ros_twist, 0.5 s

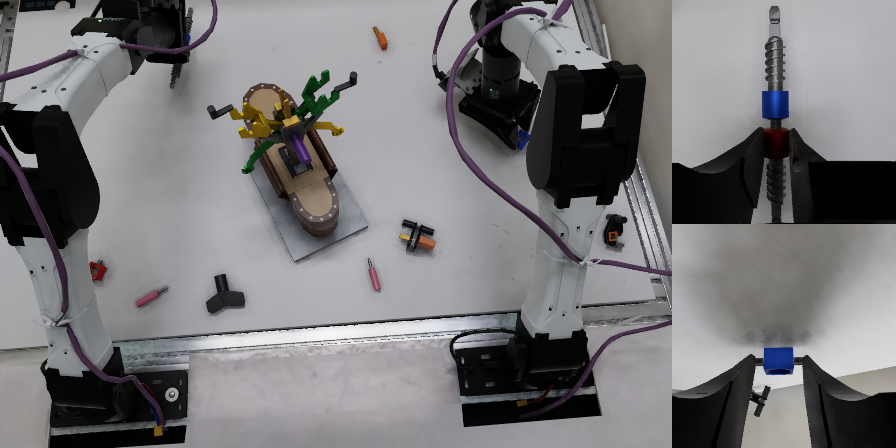R 390 -362 24, -14 -21 -97, 73 -68 4, 39. L 592 219 57, 70 -12 -71, -17 -99 0, 21. Camera -30 -28 804, 33 -1 -94, -7 -100 -1

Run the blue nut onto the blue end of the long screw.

right_twist: {linear: {x: -0.002, y: -0.002, z: 0.031}, angular: {x: 0.00, y: 0.00, z: 0.00}}
right_gripper: {position: 0.000}
left_twist: {linear: {x: 0.000, y: 0.000, z: 0.000}, angular: {x: 0.00, y: 0.00, z: 0.00}}
left_gripper: {position: 0.000}
